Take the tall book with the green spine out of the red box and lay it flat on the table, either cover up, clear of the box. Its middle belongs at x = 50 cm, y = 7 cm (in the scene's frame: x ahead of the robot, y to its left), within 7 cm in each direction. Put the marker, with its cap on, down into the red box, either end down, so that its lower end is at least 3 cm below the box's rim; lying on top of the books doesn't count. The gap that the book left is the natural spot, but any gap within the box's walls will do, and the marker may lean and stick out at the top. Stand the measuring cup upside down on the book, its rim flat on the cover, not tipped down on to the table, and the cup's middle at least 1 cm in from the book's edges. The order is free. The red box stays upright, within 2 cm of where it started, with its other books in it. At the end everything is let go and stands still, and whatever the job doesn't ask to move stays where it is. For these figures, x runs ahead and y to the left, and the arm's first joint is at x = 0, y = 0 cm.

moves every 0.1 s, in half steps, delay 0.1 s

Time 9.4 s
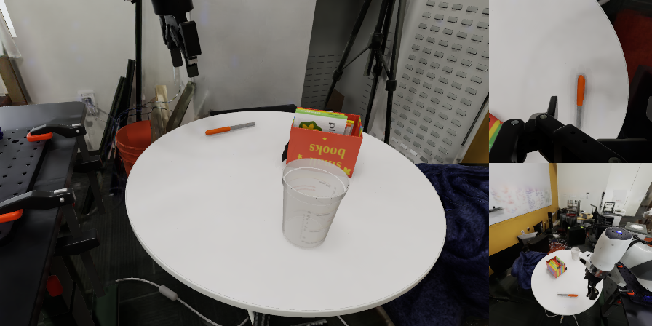C534 R474557411511599503451503587088e412409354

R577616522502500508500
R562590520
R552568519
R536540517
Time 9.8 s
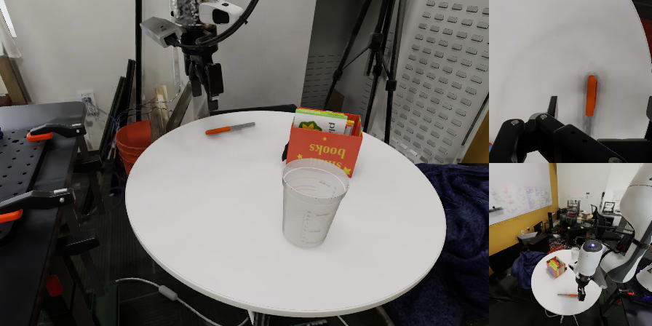C534 R483574412505600503451499587088e431419358

R527520514
R519506511
R517498507
R515498506
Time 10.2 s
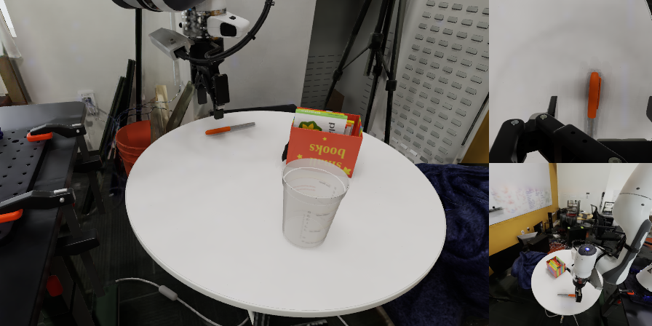C534 R485578414504600504451499587088e435423360

R514498504
R511498502
R506500501
hold
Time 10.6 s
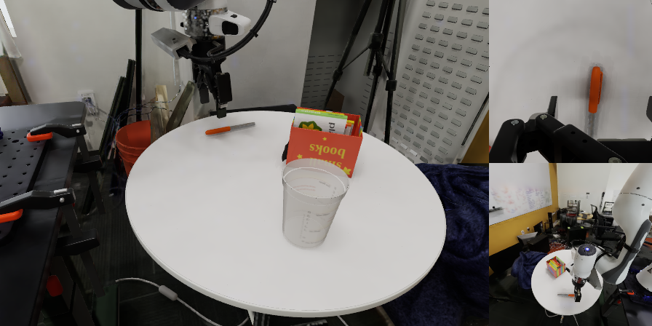C534 R487578414506600504450500587088e435423360

hold
hold
hold
R499514502500502500482
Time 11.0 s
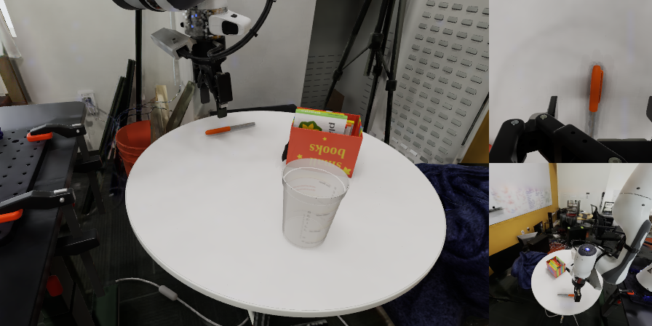C534 R487578414506600504451500587088e435424361

R499526502500504500482
R500540504499506502460
R499552506499506502471
R500552507500504500462
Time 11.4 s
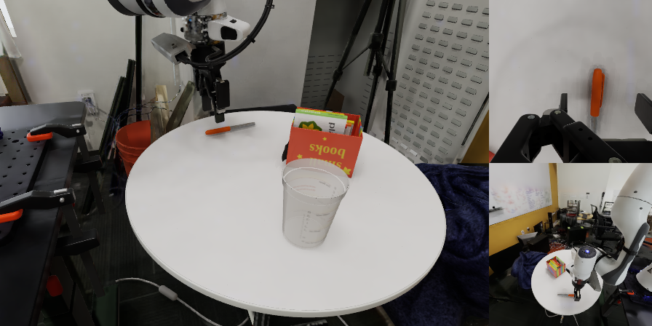C534 R487581414506600503452500588067e436425362

R501550505500502500468
R502542504500502500479
R503534502500500500489
R505526503
